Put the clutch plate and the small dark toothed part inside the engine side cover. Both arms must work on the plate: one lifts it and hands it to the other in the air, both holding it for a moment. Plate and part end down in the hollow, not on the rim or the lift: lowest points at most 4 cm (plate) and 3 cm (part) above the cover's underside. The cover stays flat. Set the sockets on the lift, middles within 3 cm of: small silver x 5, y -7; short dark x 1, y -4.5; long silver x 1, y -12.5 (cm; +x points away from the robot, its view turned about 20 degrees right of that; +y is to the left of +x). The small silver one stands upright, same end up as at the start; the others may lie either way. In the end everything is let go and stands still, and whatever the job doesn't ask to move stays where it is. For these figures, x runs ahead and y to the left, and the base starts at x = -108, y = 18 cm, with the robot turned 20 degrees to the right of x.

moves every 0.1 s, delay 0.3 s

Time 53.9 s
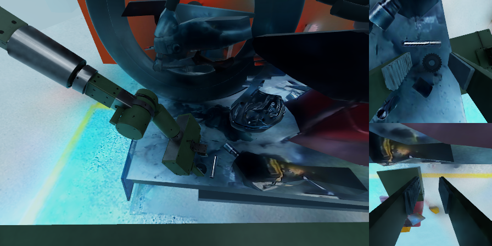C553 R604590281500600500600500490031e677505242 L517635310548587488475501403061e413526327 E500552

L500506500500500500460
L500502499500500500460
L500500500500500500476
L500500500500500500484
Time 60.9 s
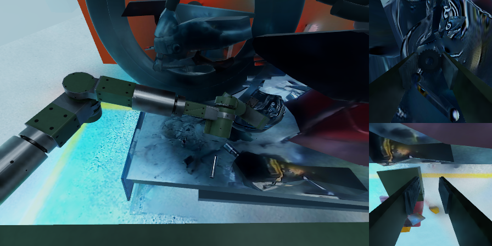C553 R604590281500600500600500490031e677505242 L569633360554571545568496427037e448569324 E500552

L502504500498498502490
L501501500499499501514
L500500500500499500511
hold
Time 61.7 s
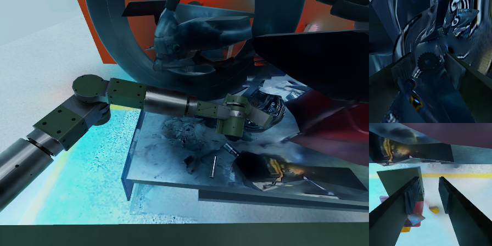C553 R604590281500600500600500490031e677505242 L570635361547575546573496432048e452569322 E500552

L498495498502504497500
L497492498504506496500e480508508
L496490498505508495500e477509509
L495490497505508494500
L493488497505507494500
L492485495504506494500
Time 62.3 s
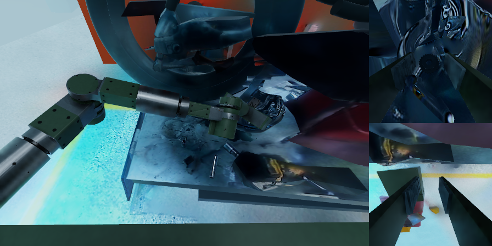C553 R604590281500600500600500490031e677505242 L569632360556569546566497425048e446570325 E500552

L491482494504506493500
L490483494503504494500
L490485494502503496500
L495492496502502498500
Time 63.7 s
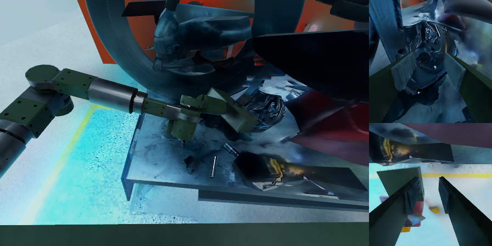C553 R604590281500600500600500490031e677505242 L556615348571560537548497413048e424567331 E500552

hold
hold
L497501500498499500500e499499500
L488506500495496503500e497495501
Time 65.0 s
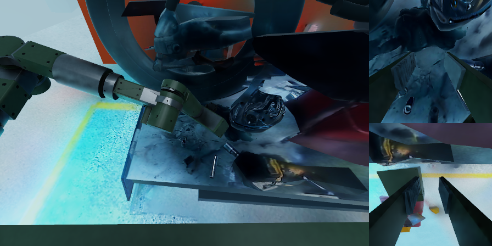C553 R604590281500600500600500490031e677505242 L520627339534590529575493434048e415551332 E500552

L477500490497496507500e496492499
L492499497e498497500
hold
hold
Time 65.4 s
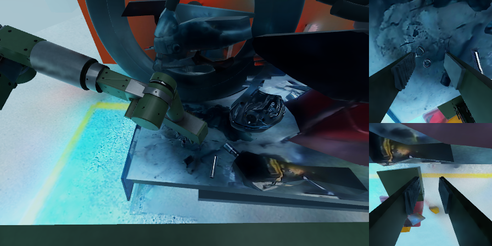C553 R604590281500600500600500490031e677505242 L503629332515597522582500443048e412545331 E500552

hold
hold
L499506501499500500492
L498512501499500499492
L498514501
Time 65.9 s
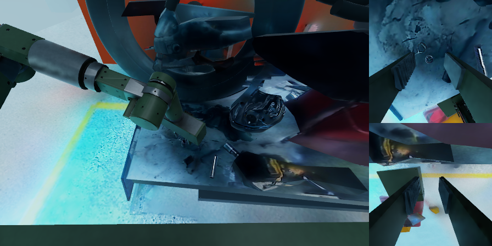C553 R604590281500600500600500490031e677505242 L503629332515596522582501443048e412545332 E500552

L499509501
L500509500
L500513500
L500513499
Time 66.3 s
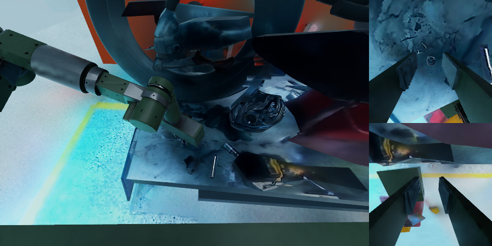C553 R604590281500600500600500490031e677505242 L502633333515597521582500443041e411548332 E500552

L500510499
L500508500
L500505500500500500466
L500501500500500500466
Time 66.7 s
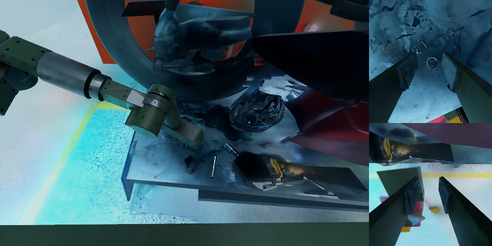C553 R604590281500600500600500490031e677505242 L502637333515596521582500443041e411550332 E500552

L500500500500500500483
L500500500500500500490
L500500500500500500490
L501500500500500500490
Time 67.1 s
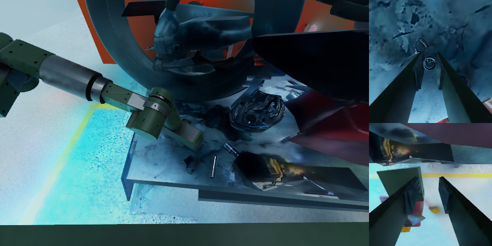C553 R604590281500600500600500490031e677505242 L502638333515596521582500443017e411551332 E500552

L500492500
L499483500
L492476498
L484472496
L483476497
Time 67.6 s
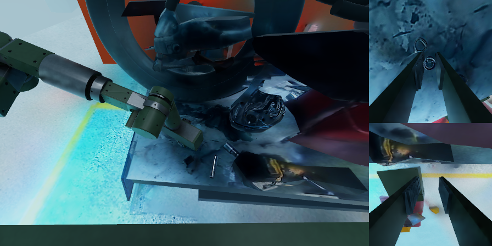C553 R604590281500600500600500490031e677505242 L502636332515597521582499443017e410549332 E500552

L485482497
L492491498
L499498500
hold
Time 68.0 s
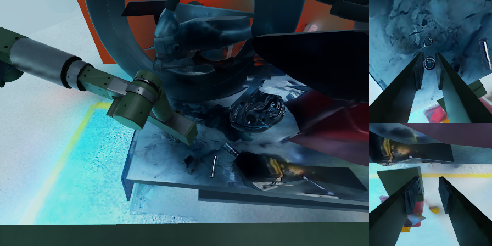C553 R604590281500600500600500490031e677505242 L496626331515597521582499443017e405544331 E500552

hold
L485505499500503500490e485503499
L453515492501510501490e450512495
L432522483500514501490e427519489
L445518481499511500490e439516487
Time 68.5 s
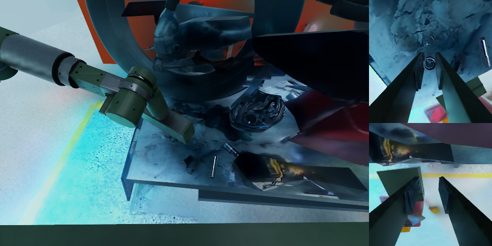C553 R604590281500600500600500490031e677505242 L493625330516596521580499441017e397544330 E500552

L477507491500504499490e473507493
L496500499
L500500500
hold
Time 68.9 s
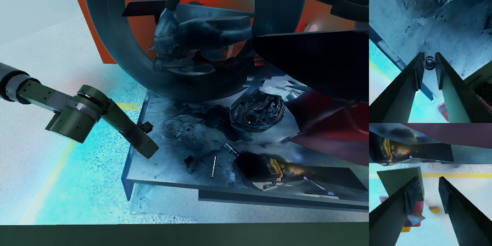C553 R604590281500600500600500491031e677505242 L471632324518597519571501430017e379548327 E500552

hold
L500506500
L500512500
L500513500
L501512500
L500511500499499501490
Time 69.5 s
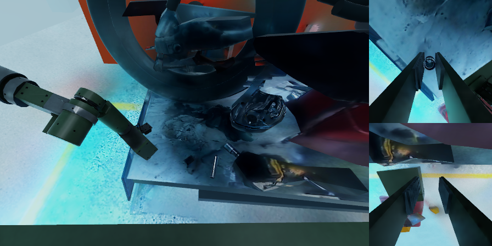C553 R604590281500600500600500490031e677505242 L472634325519596519571501429017e378550327 E500552

L500506500499499501517
L500501500500500500517
L500500500500500500507
hold
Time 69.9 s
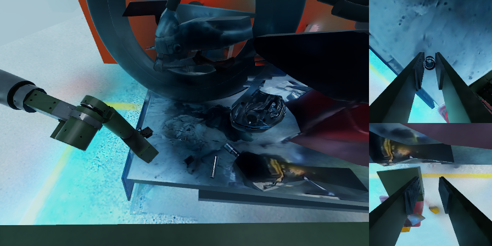C553 R604590281500600500600500490031e677505242 L472638325518597519571500430026e379553327 E500552

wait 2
L500495500
L500489500
L501483500
L500480500
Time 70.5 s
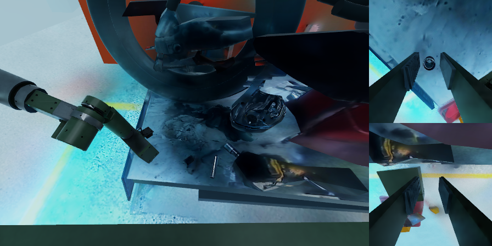C553 R604590281500600500600500490031e677505242 L472638324518597518571500430034e379552327 E500552

L500482501
L500484501
L500491500
hold
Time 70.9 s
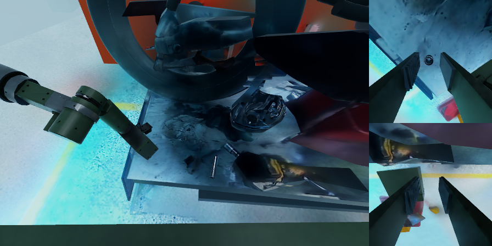C553 R604590281500600500600500490031e677505242 L472631324518597518571500430034e379548327 E500552

hold
hold
L504501501e505500502
L515502503499502503500e522498506
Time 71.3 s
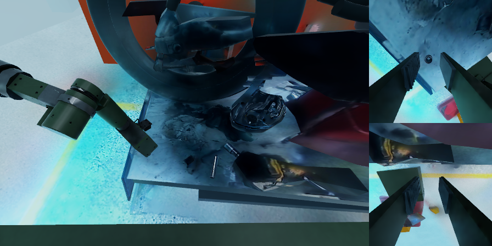C553 R604590281500600500600500490031e677505242 L472628324518597518571500430034e381545327 E500552

L529502503496504507500e544495511
L541501500494505508500e560494511
L549500493494505508500e568494508
L553500485493506508500e572495503
L549499480493506507500e566497498
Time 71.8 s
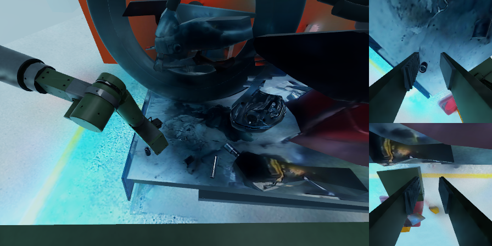C553 R604590281500600500600500490031e677505242 L483629326511599512568502427034e395544330 E500552

L539499480494504505500e552498495
L524499485496503503500e531499496
L510500493e512500498
L502500498
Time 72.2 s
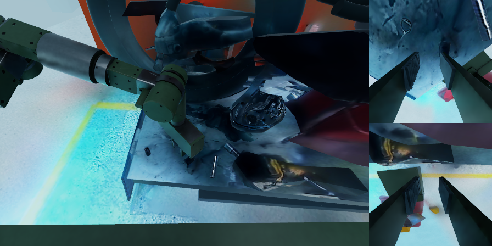C553 R604590281500600500600500490031e677505242 L503629318501600502562501421034e419542331 E500552

hold
hold
hold
L500506500500500500512
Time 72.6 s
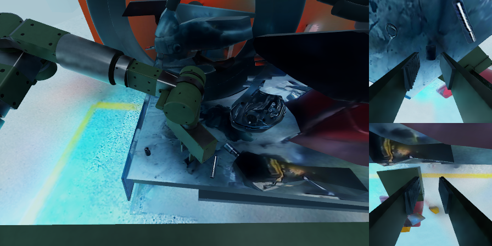C553 R604590281500600500600500490031e677505242 L506629316500600501561501421034e426542330 E500552

L501512500499500500512
L501514500
L501512500
L500512500
L500513499
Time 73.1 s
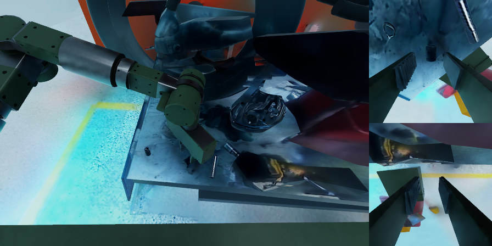C553 R604590281500600500600500490031e677505242 L506632317500600500561500421045e426544330 E500552

L500514499
L500509500
L500507500
L500508500
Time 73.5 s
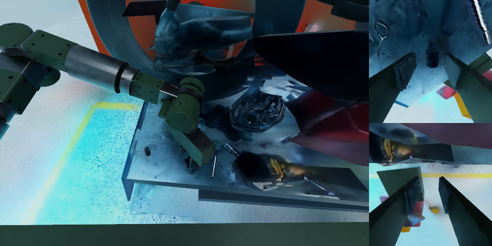C553 R604590281500600500600500490031e677505242 L506637317500600500561500421045e426547330 E500552

L500505499500500499464
L500502499500500499464
L500500500500500500480
L500500500500500500486
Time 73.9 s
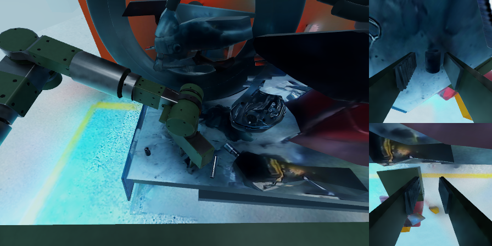C553 R604590281500600500600500490031e677505242 L506640317500600500561500421029e426549330 E500552

L500500500500500500486
L500500500500500500486
L499491500
L499482500
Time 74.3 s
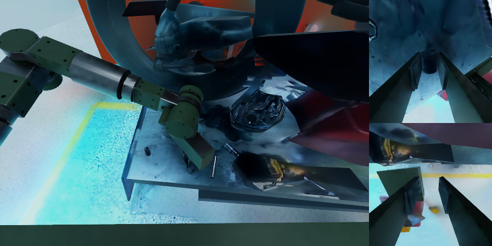C553 R604590281500600500600500490031e677505242 L506640317501600500561500420024e426548330 E500552

L492476500
L484473499
L483477499
L485482499
L492491499
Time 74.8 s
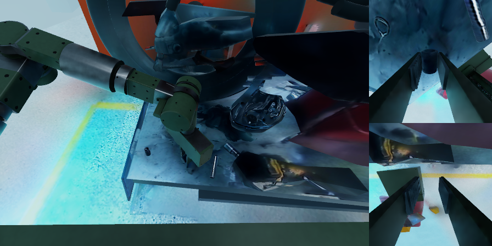C553 R604590281500600500600500490031e677505242 L503631316500600500561499420024e423545330 E500552

L498498500
hold
hold
hold
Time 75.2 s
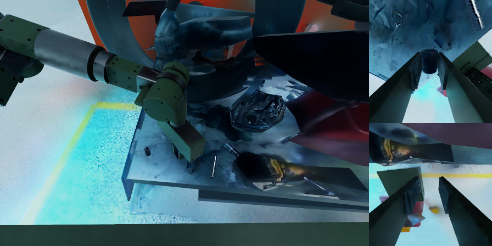C553 R604590281500600500600500490031e677505242 L499627316500600500561500421024e418541330 E500552

L498501500500499500490e499500500
L493503501500495500490e495500500
L488504501501489500490e489500501
L482506500501484501490e485500501
L478507499500481500490e481500501
L477508499500479500490e478501501
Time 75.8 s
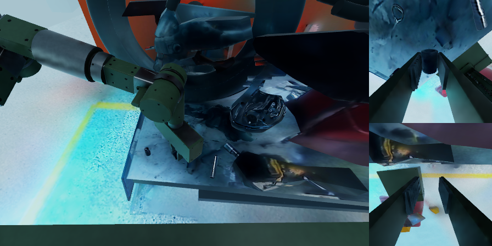C553 R604590281500600500600500490031e677505242 L496628315500600500568500426024e415541331 E500552

L475508498500478500490e478501500
L476508496500479500490e477501499
L478507496500481500490e479501499
L481506496500483500490e482501499
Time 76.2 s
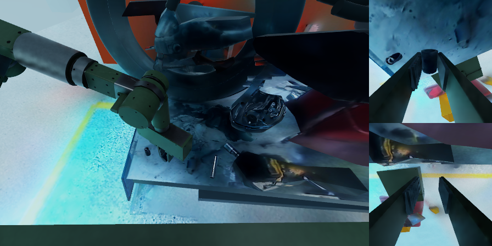C553 R604590281500600500600500490031e677505242 L486631315500600501588500452024e407541331 E500552

L485504496500487500490e486501499
L492502498500493500490e491500499
L497501499e496500500
hold
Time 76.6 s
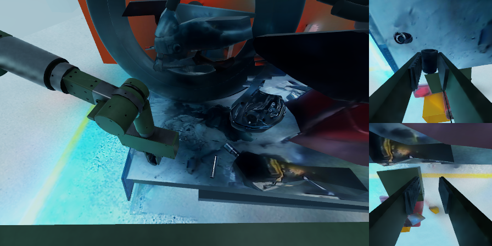C553 R604590281500600500600500490031e677505242 L478633313500600501597501476024e400541330 E500552

hold
hold
hold
L500506500
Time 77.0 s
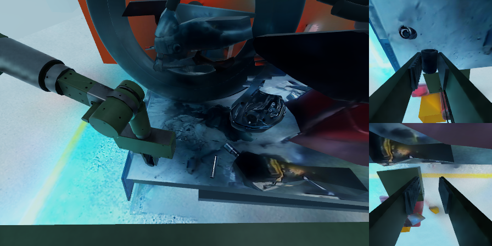C553 R604590281500600500600500490031e677505242 L477634313500600501598501478024e399542330 E500552

L500512500
L500514500499500499490
L500512499
L500511499
L500506500500500500516
L500501500500500500516
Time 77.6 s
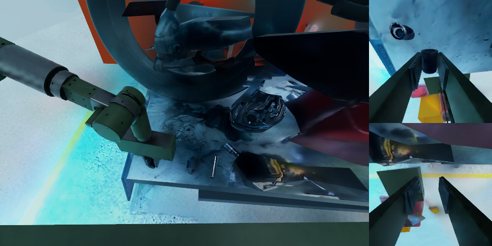C553 R604590281500600500600500490031e677505242 L477639313500600500598500478024e399545331 E500552

L500500500500500500507
hold
hold
hold
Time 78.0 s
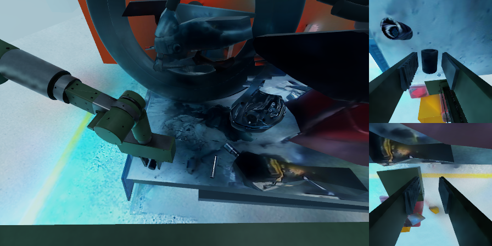C553 R604590281500600500600500490031e677505242 L477640313500600500598500478039e399546331 E500552

L500494500
L500487500
L500481500
L500477500
L500479501
L500482501
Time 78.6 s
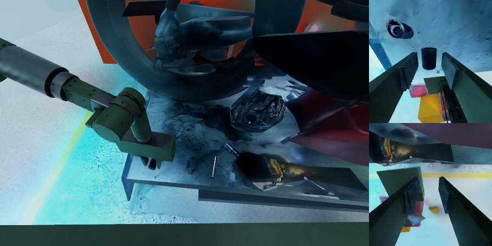C553 R604590281500600500600500490031e677505242 L477636312501600500598499478039e398543331 E500552

L500491500
hold
hold
hold
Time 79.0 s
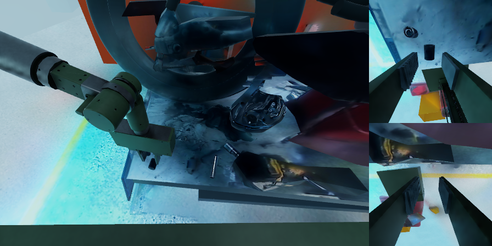C553 R604590281500600500600500490031e677505242 L477629312501600500598499478039e398539330 E500552

L506500502e505501501
L521500507501501500500e520503503
L540500510501503500500e539506504
L556500509501503501500e554510503
L566500505501503501500e564513499
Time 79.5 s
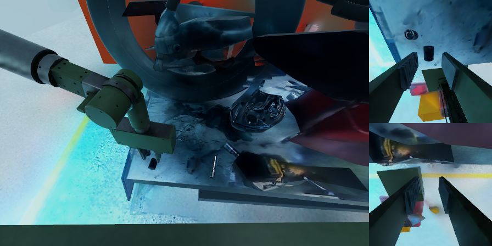C553 R604590281500600500600500490031e677505242 L480628315500600501598500478039e403539330 E500552

L569500498500504500500e566515494
L567501492499503500500e563515490
L559502488499503500500e557514487
L545501487e544511487
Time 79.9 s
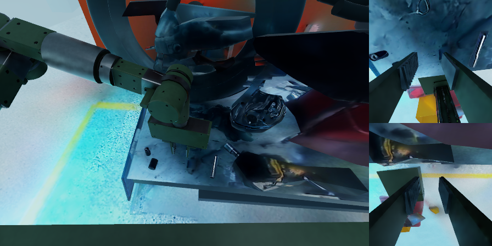C553 R604590281500600500600500490031e677505242 L508628318500600502596500474039e425544329 E500552

L527501490e526507491
L510500495e510503496
L502500498
hold
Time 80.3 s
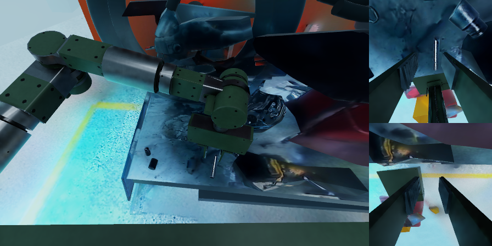C553 R604590281500600500600500490031e677505242 L527629313500600501596500471039e444548325 E500552

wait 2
L499506500
L499512499499500500500
L499514499
L499513499
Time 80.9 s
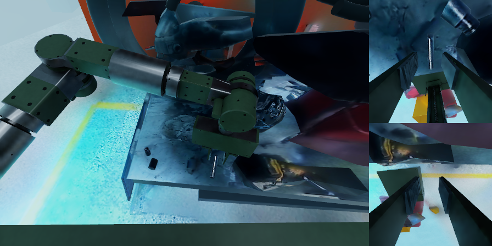C553 R604590281500600500600500490031e677505242 L528629312500600501596500471039e446550325 E500552

L499513499
L500514500
L500514500
L500510499
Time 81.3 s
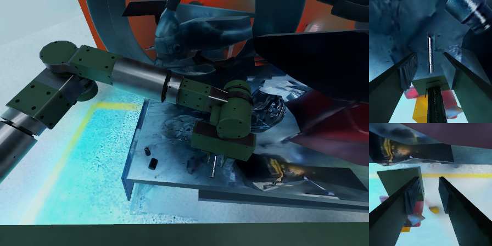C553 R604590281500600500600500490031e677505242 L527635312500600500596500471039e446553325 E500552

L500508499
L500509500
L500506500500500500461
L500502500500500500461
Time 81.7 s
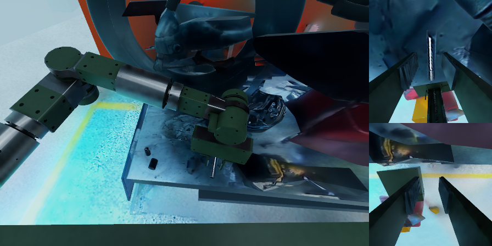C553 R604590281500600500600500490031e677505242 L527640312500600500596500471039e446555325 E500552

L500500500500500500478
L500500500500500500485
L500500500500500500485
L500500500500500500485
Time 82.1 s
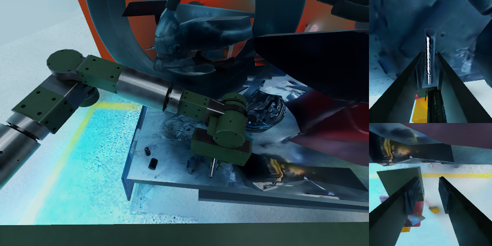C553 R604590281500600500600500490031e677505242 L527641312500600500596500471016e446556325 E500552

L500491500
L499482500
L492476504
L485473507
L485477508
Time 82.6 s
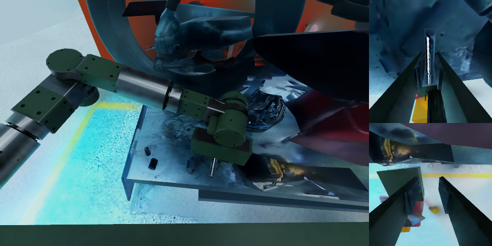C553 R604590281500600500600500490031e677505242 L527638312500600500596500471016e445554325 E500552

L486482507
L492491504
L498498502e497504501
hold
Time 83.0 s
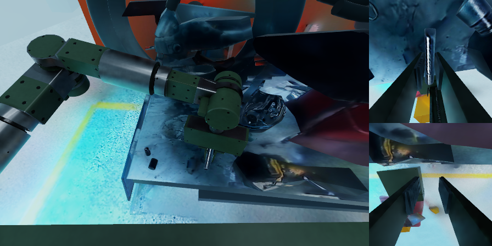C553 R604590281500600500600500490031e677505242 L521628315500600500596500471016e440550327 E500552

hold
hold
hold
L491502506500502500490e490502503
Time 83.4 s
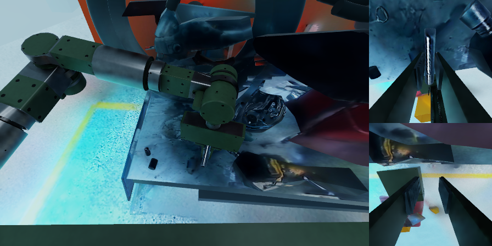C553 R604590281500600500600500490031e677505242 L520628315500600500596500471016e437550328 E500552

L468507520500505500490e466505510
L443512531500508500490e440509514
L430515531500509500490e427512511
L433516524500508500490e431512506
L455511513500505500490e454508501
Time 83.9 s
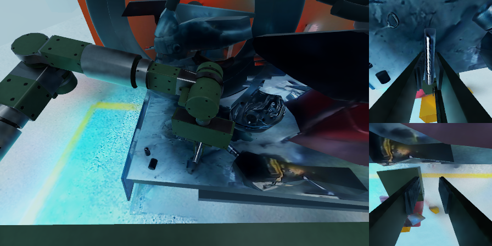C553 R604590281500600500600500490031e677505242 L508630322500600500593500463016e426551330 E500552

L482504505e481504500
L497501501
hold
hold
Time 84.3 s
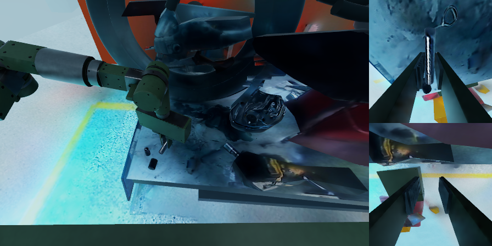C553 R604590281500600500600500490031e677505242 L487635329499600500590501456016e406555332 E500552

hold
L500506500
L500512500
L500513500
L500511500
L500510500
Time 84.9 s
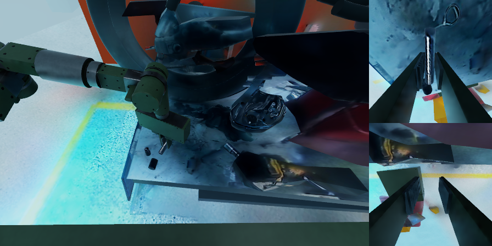C553 R604590281500600500600500490031e677505242 L488637329500600500590500456016e405556332 E500552

L500506499500501500516
L500502499500501500516
L500500500500500500509
hold
